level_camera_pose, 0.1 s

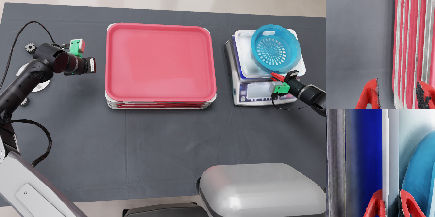R 584 865 413, -40 56 72, -7 -80 59, 8. L -168 828 377, 25 92 31, 96 -27 3, 25. Camera 1010, 12 95 28, 99 -13 0
R646716353460556572493420559008 L458707344525592531596473503025

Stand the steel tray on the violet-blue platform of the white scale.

R647717353459555572495419559000 L458707344525592531596473504025
